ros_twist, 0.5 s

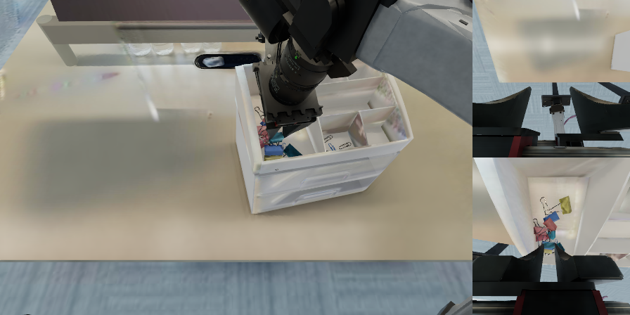R 323 -77 196, 35 10 -93, 17 -98 -3, 23. L 269 352 312, 47 -1 -88, -1 -100 1, 87. Camera 53 -4 550, 52 -1 -85, -1 -100 0

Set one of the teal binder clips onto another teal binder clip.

right_twist: {linear: {x: 0.001, y: -0.001, z: 0.002}, angular: {x: 0.00, y: 0.00, z: -0.01}}
right_gripper: {position: 0.000}
left_twist: {linear: {x: 0.000, y: 0.000, z: 0.000}, angular: {x: 0.00, y: 0.00, z: 0.00}}
left_gripper: {position: 0.087}
